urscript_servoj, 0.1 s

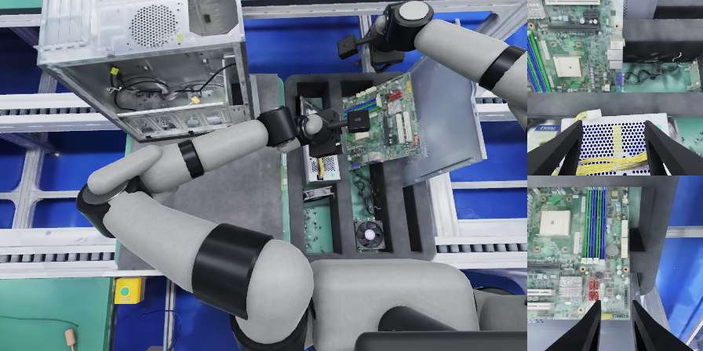R joints -79 24 -76 -73 -6 42 -79, 578 -146 144, 0 -20 -98, 100 0 0, 24. L joints -52 56 -66 -133 34 37 -31, 370 -27 130, 0 -65 -76, -100 0 -1, 49. Torso joints 671. Base. Camera 136 155 770, 23 1 -97, -1 -100 -1
servoj([-1.3717, 0.4112, -1.3343, -1.2783, -0.0975, 0.7352, -1.3749]) # right
rq_move(187) # right
servoj([-0.8990, 0.9851, -1.1584, -2.3196, 0.5919, 0.6425, -0.5339]) # left
rq_move(116) # left
set_torso([0.671])
set_base([0.000, 0.000, 0.0000])

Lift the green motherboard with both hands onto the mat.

servoj([-1.3263, 0.3720, -1.3179, -1.2070, -0.1292, 0.7126, -1.3531]) # right
rq_move(188) # right
servoj([-0.8103, 0.9301, -1.1709, -2.2563, 0.5419, 0.5648, -0.5033]) # left
rq_move(112) # left
